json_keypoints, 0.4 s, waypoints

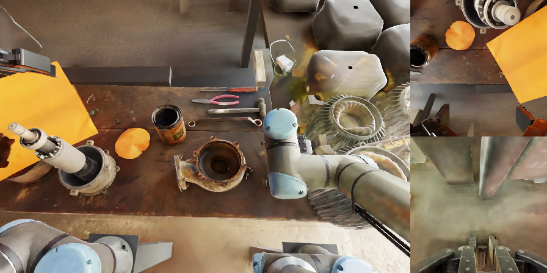R 323 -231 16, -1 -24 -97, -100 0 1, 20. L 381 373 417, 48 2 -88, 0 100 3, 87. Camera 81 -8 755, 43 4 -90, 4 -100 -3
{"right": {"points": [324.3, -201.8, 132.2, 343.6, -231.1, 15.7, 303.4, -231.2, 16.0]}, "left": {"points": [323.4, 369.6, 522.0, 381.2, 426.2, 418.4, 381.5, 318.9, 415.6]}}

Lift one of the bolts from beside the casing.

{"right": {"points": [324.3, -201.7, 132.3, 333.6, -231.0, 15.9, 313.3, -231.1, 16.0]}, "left": {"points": [323.4, 369.6, 522.0, 381.2, 424.3, 418.3, 381.5, 320.8, 415.6]}}
